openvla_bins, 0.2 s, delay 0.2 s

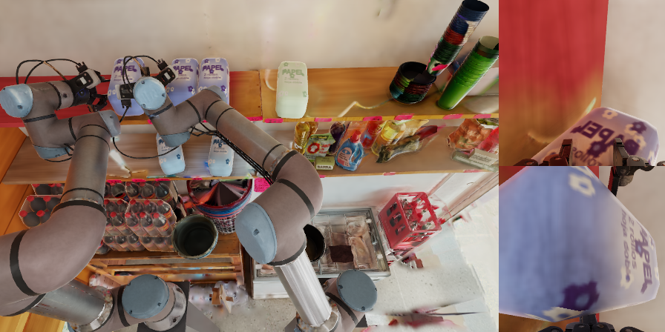R -352 -276 967, -34 -32 89, -5 -94 -35, 0. L -481 -268 955, 30 -36 88, -4 -93 -36, 41. Camera 1096, -1 -57 -82

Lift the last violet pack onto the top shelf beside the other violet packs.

129 127 132 127 129 128 0 129 127 132 127 129 129 118
